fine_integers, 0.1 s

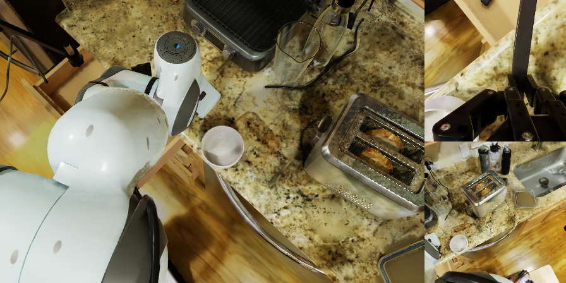R 395 280 68, -2 6 -100, 51 86 4, 16. Camera 238 -47 1018, 17 22 -96, 79 -61 0
39539,27986,6799,-8274,-29947,-817,1644

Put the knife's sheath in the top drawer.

32007,28286,6436,-11214,-28570,-755,2
